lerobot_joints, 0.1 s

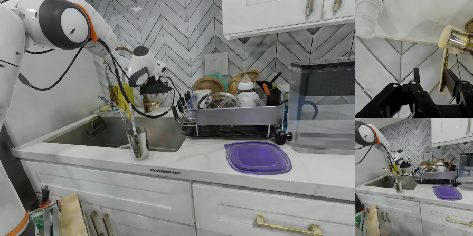R joints 13 28 23 -100 24 171 -42, 694 438 367, 49 55 -68, -74 67 1, 41. Camera 184 -480 557, 53 78 -33, 80 -59 -11
{"j1.pos": 12.6, "j2.pos": 27.9, "j3.pos": 22.7, "j4.pos": -100.2, "j5.pos": 24.2, "j6.pos": 171.4, "j7.pos": -42.4, "grip.pos": 46}

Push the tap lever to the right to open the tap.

{"j1.pos": 10.2, "j2.pos": 30.0, "j3.pos": 24.8, "j4.pos": -98.4, "j5.pos": 24.7, "j6.pos": 171.5, "j7.pos": -45.4, "grip.pos": 45}
